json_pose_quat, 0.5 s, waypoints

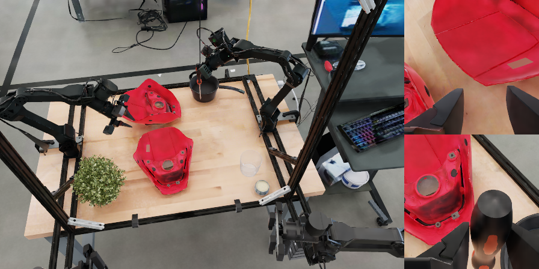R 208 -157 239, 29 70 -65, 86 -49 -14, 23. L -3 167 176, -11 -68 -72, -82 48 -33, 26. Camera -888 5 1172, 61 -10 -79, -16 -99 0
{"right": {"position": [0.208, -0.157, 0.239], "rotation": [0.261, -0.802, -0.430, -0.323], "gripper": 0.023}, "left": {"position": [-0.003, 0.167, 0.176], "rotation": [0.218, 0.411, -0.832, 0.304], "gripper": 0.026}}

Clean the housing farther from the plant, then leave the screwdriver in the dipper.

{"right": {"position": [0.197, -0.147, 0.220], "rotation": [0.258, -0.780, -0.468, -0.325], "gripper": 0.000}, "left": {"position": [0.016, 0.164, 0.168], "rotation": [0.199, 0.476, -0.795, 0.320]}}
